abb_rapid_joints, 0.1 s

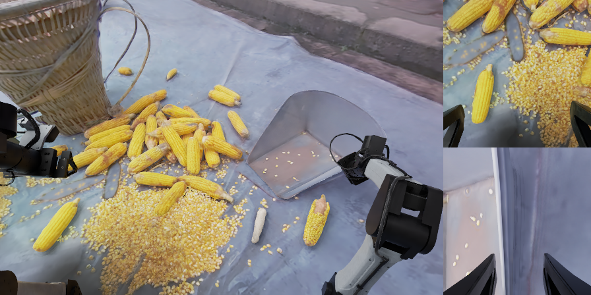R joints -24 105 73 -19 -4 43, 440 -533 107, 60 -19 -78, -75 -46 -47, 45. L joints 14 77 99 -84 6 12, 277 399 305, 47 1 -88, 1 -100 -1, 98. Camera -119 -35 798, 70 -2 -72, -1 -100 2
T_ROB_R: MoveAbsJ [-24.3,104.7,72.6,-19.4,-4.4,42.8], vmax, fine, tool0;
T_ROB_R: g_MoveTo 44.7;
T_ROB_L: MoveAbsJ [13.8,77.4,99.1,-84.0,6.2,12.1], vmax, fine, tool0;
T_ROB_L: g_MoveTo 98.2;

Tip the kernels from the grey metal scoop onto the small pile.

T_ROB_R: MoveAbsJ [-24.2,104.6,72.9,-19.5,-4.7,42.5], vmax, fine, tool0;
T_ROB_R: g_MoveTo 0.0;
